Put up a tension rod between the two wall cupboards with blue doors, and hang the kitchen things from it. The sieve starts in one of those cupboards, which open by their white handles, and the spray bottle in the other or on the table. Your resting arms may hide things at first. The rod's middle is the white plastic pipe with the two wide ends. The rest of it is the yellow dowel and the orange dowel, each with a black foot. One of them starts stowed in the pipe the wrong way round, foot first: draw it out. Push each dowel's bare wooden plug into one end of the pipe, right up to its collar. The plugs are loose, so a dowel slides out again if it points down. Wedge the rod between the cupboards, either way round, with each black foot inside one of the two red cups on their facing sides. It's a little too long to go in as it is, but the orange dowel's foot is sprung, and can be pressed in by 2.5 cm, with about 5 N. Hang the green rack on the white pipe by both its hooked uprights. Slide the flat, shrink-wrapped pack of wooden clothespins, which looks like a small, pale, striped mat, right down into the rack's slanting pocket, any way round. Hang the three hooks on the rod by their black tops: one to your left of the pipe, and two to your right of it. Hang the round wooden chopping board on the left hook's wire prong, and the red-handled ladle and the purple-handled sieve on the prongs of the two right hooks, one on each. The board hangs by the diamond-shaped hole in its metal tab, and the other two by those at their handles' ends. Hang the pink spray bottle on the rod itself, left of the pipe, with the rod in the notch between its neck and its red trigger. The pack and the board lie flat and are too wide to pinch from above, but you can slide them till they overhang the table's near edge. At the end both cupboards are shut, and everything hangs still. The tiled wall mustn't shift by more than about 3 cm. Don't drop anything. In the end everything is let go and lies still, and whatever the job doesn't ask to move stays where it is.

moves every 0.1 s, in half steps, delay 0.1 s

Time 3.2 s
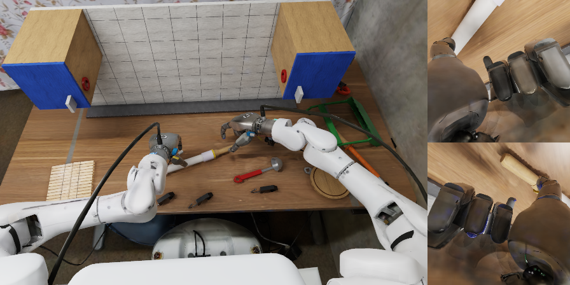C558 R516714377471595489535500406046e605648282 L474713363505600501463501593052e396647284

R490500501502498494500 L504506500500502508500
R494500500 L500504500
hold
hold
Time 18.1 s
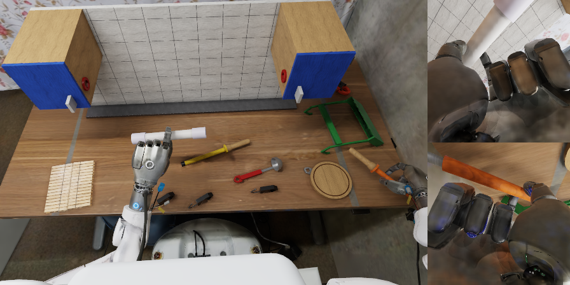C558 R642708342482589542420512441012e615630208 L469674359498540591491409540023e395660242

R427478484514486493490
R453488488510492495490
R450488491510490497490
R442480495512488493490
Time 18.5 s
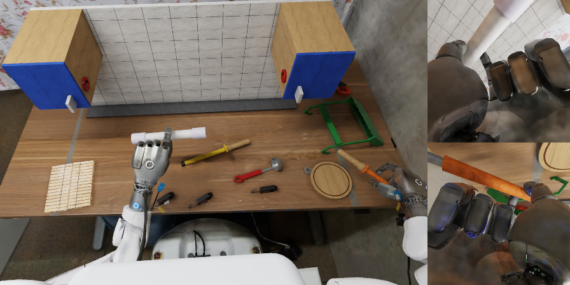C558 R632704340483586548426522436012e613628203 L469674359498540591491409540023e395660242

R426478494514484493490
R450488493510490497490
R452488496510492495490
R442480501512488493490
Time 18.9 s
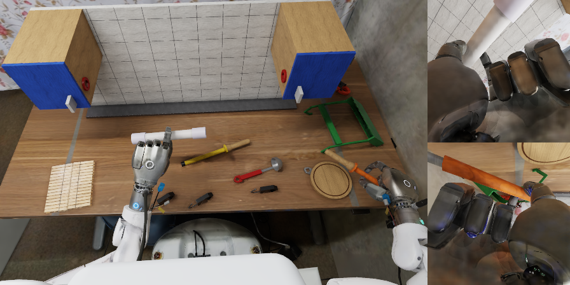C558 R621700340483583554433530433012e611628201 L469674359498540591491409540023e395660242

R426476502514484493490
R452486500510490495490
R452488502510492497490
R442480505512488493490
